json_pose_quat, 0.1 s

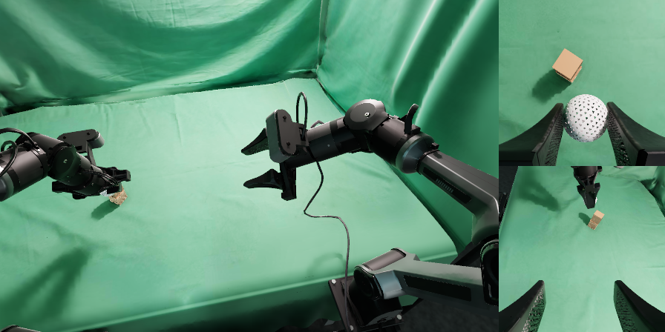R 205 -96 228, 26 79 -55, 95 -12 28, 61. L 302 206 121, 43 -7 -90, -4 -100 6, 39. Camera -160 -19 664, 64 -13 -76, -21 -98 0
{"right": {"position": [0.205, -0.096, 0.228], "rotation": [0.208, -0.616, -0.631, -0.423], "gripper": 0.061}, "left": {"position": [0.302, 0.206, 0.121], "rotation": [0.034, 0.975, -0.013, 0.221], "gripper": 0.039}}

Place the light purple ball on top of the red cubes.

{"right": {"gripper": 0.062}, "left": {"position": [0.305, 0.213, 0.117], "rotation": [0.009, 0.976, -0.009, 0.217], "gripper": 0.034}}
